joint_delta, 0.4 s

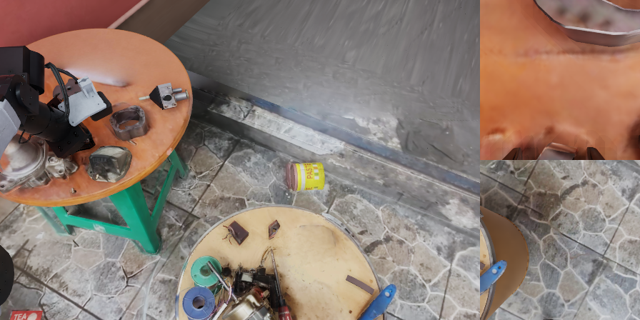R joints -14 77 97 -84 -6 -12, 274 -360 292, 45 0 -90, -1 -100 0, 98. L joints 5 141 135 -61 13 55, 567 326 89, 38 -18 -91, -75 -63 -19, 30. Camera 100 18 705, 55 -1 -83, -2 -100 0

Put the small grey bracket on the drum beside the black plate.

L501498491518507500499
